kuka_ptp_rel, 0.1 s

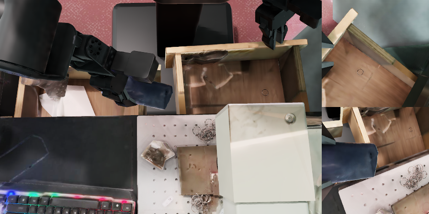R joints -7 -71 52 -155 -45 62 -8, 154 -126 28, 15 42 -90, 95 -32 1, 55. L joints 76 25 -19 -131 41 -8 51, 7 239 -53, 37 27 -89, 61 -79 1, 22. Camera 323 -71 694, -19 0 -98, 2 100 0

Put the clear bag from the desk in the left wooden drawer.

R: PTP_REL {A1 -1.20, A2 8.13, A3 2.96, A4 1.78, A5 2.12, A6 6.43, A7 -0.32}
R: GRIP(14.0)
L: PTP_REL {A1 0.25, A2 -0.95, A3 -0.59, A4 2.70, A5 -0.96, A6 -2.40, A7 -1.84}
L: GRIP(12.1)
